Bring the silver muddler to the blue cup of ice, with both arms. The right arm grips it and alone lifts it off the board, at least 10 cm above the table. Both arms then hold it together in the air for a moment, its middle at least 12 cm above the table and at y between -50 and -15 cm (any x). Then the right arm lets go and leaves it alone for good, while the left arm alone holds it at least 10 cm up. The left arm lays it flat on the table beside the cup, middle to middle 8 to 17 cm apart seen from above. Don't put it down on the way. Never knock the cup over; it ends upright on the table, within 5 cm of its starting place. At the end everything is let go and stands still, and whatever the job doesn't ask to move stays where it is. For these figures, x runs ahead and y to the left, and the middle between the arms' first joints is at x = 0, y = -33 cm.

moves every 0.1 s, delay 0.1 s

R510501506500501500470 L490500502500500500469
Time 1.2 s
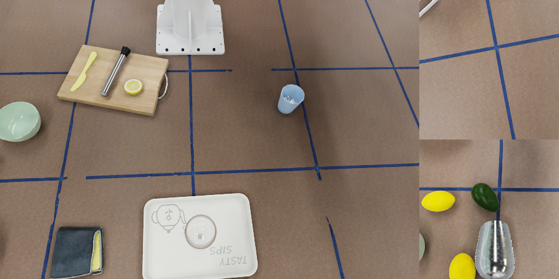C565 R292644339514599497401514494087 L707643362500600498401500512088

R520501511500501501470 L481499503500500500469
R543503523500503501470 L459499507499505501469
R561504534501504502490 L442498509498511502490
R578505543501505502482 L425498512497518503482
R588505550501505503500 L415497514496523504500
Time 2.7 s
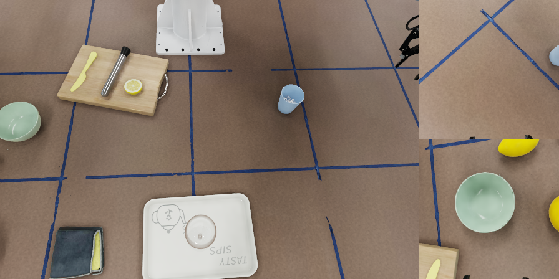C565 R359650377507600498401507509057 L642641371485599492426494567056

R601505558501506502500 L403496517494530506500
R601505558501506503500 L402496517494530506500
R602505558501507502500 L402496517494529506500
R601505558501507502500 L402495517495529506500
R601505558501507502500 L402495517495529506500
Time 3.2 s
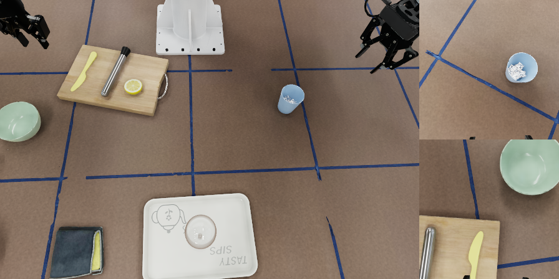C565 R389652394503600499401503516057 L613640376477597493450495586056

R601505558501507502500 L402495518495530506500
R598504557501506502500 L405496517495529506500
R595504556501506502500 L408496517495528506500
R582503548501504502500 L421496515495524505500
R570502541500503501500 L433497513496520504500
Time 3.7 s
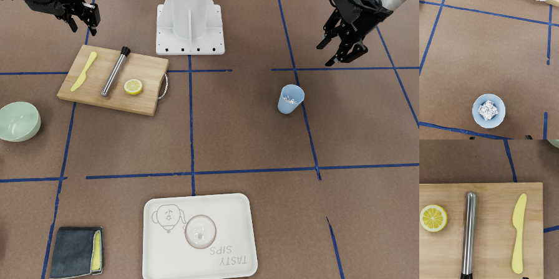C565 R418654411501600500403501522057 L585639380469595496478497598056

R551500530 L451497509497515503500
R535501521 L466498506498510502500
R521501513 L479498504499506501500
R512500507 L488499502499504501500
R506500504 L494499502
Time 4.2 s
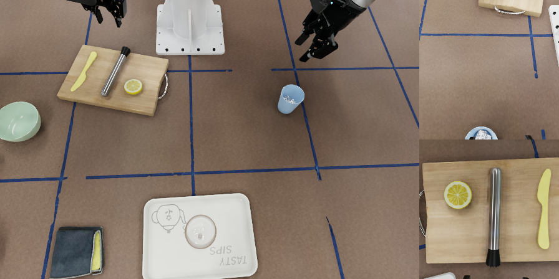C565 R433654420500600500403500524057 L571639383466594498493500600056

R503500502 L497499501
L498499501
hold
hold
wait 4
R499509498497500501500
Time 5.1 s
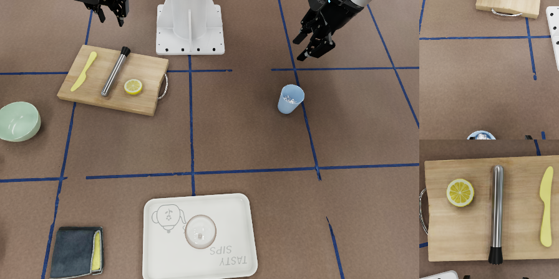C565 R434654421500600500403500524057 L569638383466594498495500600056

R499518497494500502500
R499537495487501504500
R498554494481502505500
R497568491476502507500
R496577490472502508500
R495578488476502506500
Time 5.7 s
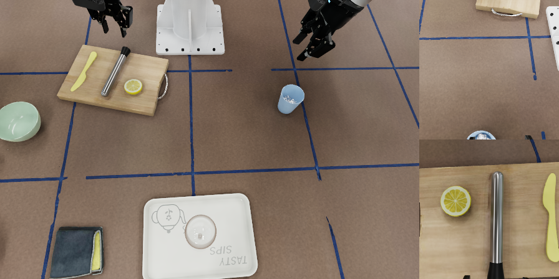C565 R434666419495599485403499526057 L569638383466594498495500600056

R495576486482501505500
R496563487488501502500
R496551488494500501500
R497536490497500501500
R497524493
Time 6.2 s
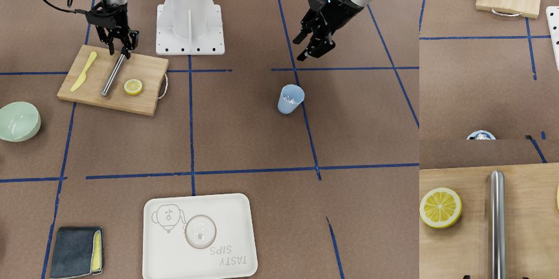C565 R433687415491594468404500527057 L569638383466594498495500600056

R498514494
R499508496
R500504497
R500502498
hold
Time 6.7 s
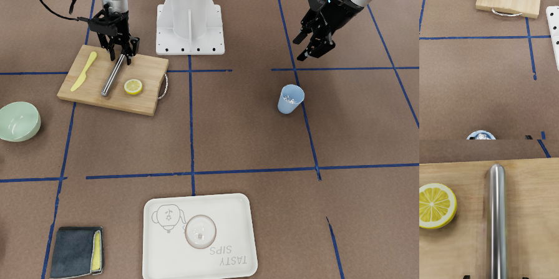C565 R432692414490594467404499527057 L569638383466594498495500600056

hold
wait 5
R500499500500500500460
R500499500500500500460
R500499500500500500460
hold
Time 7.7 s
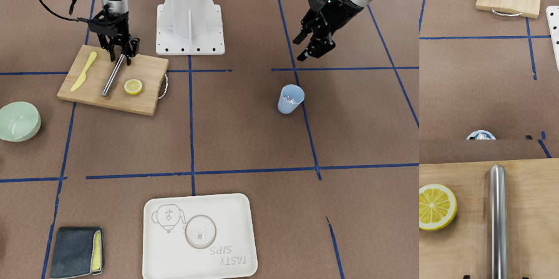C565 R432692414490594467404499527051 L569638383466594498495500600056

R500499500500500500460
R500499500500500499471
R500488501500500499476 L496500499
R500478501500500500476 L492500499
R502461499500490500476 L483500499
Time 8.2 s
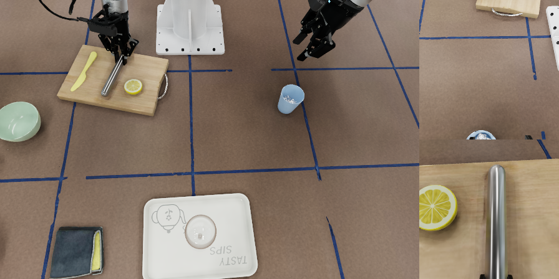C565 R432691413491594467404500527024 L569638383466594498495500600056

R504447498500481500490 L475501499
R512439492500468500490 L468501499
R520436487500458500490 L464501499
R531441480500452500490 L462501499
R540446473499448500490 L460501499
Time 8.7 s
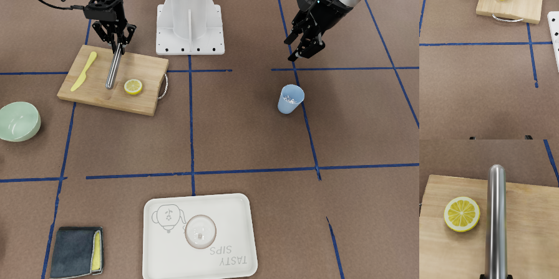C565 R435676412498594467400500504024 L562638383466594498495500600056

R548457467499446500490 L460502499
R554465463499445500490 L459502499
R559475461499445499490 L459502499
R561483459499445499490 L459501499
R563488458499444499490 L459501499
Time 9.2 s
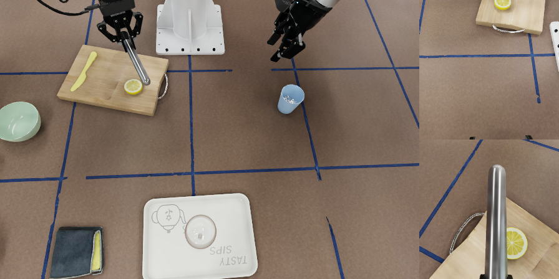C565 R449663403516594471413500451024 L550639382466594498495500600056

R563491457499444500490 L459501499
R564493457499444500490 L459501499
R564494456499444500490 L459501499
R562494458500446499490 L460501499
R560494459500448499490 L462501499
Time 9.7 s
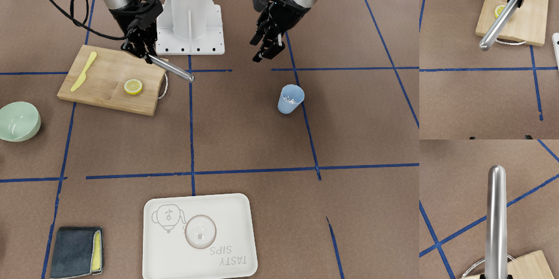C565 R468661390530594485455500411024 L538639381466594498495500600056

R552494464500455499490 L467501499
R544495469500462499490 L472501499
R532496477500472500490 L479501500
R522498484500481500490 L485501500
R513499490500489500490 L491500500
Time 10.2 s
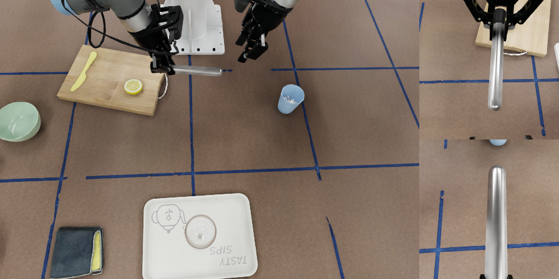C565 R483659381534594499498500400024 L529639381466594498495500600056

R507500494500494500490 L494500500
R503501497 L497500501
R502501498 L498500501
hold
hold
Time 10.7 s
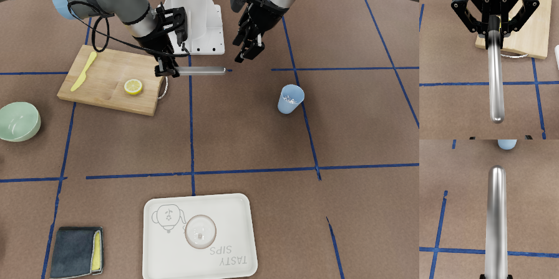C565 R486659379534594502505500400024 L527639381466594498495500600056

hold
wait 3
L494505500500499500500
L487511499
L475524498500497500500
L464535498500496500500
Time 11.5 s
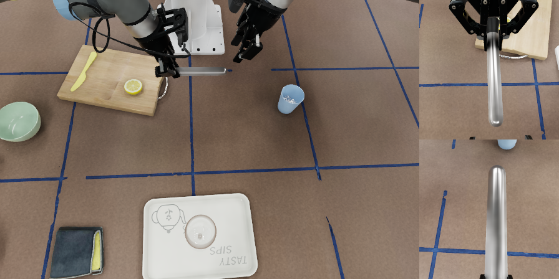C565 R486659379534594502505500400024 L526640381466594498494500600056

L460543498500496500500
L459549498
L467545498
L474540498
L483530499
